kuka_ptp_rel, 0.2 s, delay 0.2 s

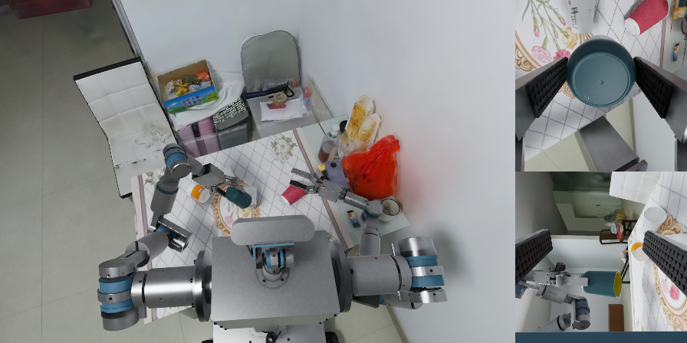R joints 99 -87 -72 -75 91 80 -5, 474 -122 227, 47 88 0, 1 0 -100, 93. L joints -122 -96 122 -117 -43 122 -63, 400 109 241, 0 -47 -88, 1 -88 47, 66. Camera -146 29 1357, 50 -1 -87, -6 -100 -2

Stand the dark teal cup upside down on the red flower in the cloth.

R: GRIP(93.4)
L: PTP_REL {A1 -1.31, A2 -1.97, A3 11.03, A4 7.45, A5 2.74, A6 -0.37, A7 -5.10}
L: GRIP(25.4)
